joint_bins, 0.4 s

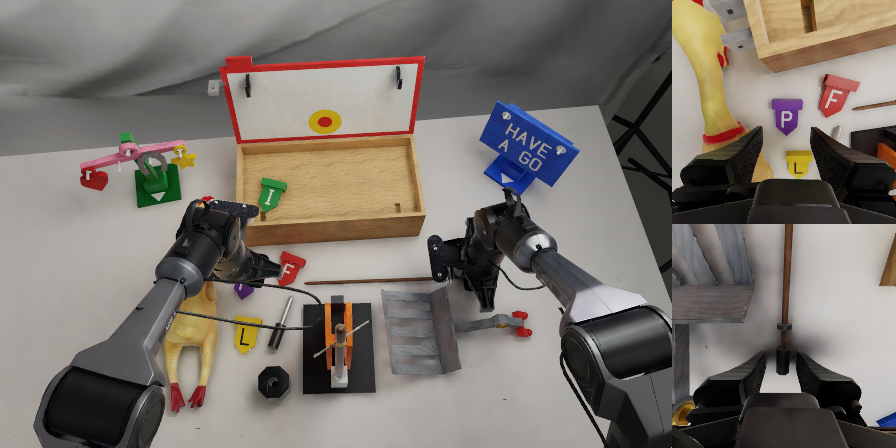R joints 10 123 -79 0 52 -79, 386 -236 13, -1 -2 -100, 100 -4 -1, 36. L joints -18 121 -88 0 57 -5, 409 167 63, 10 -2 -99, -25 -97 0, 58. Camera 94 30 899, 43 -4 -90, -9 -100 0

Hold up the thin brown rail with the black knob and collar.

128 128 127 128 129 128 0 128 128 129 128 126 128 144
